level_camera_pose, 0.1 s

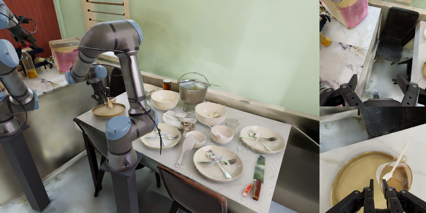R -381 694 1278, 18 97 14, 75 -23 62, 22. L -853 351 1402, 16 88 44, 95 -2 -31, 88. Camera 769, 0 50 87, 100 0 0
R405674569518597514575477562022 L287588600516588544595498469088

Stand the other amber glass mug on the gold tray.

R404670569517597514575478562022
